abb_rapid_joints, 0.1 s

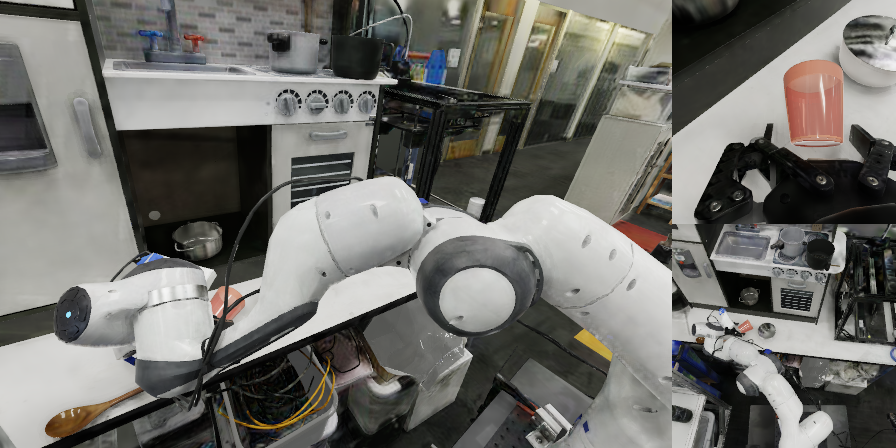R joints 36 62 14 -59 -58 100 -60, 655 379 28, 40 -60 -69, -84 -55 0, 88. Camera 91 537 585, 66 -58 -48, -63 -77 8
MoveAbsJ [35.6,61.8,14.4,-59.0,-58.3,99.8,-59.8], vmax, fine, tool0;
g_MoveTo 87.6;

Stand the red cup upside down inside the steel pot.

MoveAbsJ [35.4,61.4,14.4,-59.6,-58.3,99.8,-59.9], vmax, fine, tool0;
g_MoveTo 83.3;
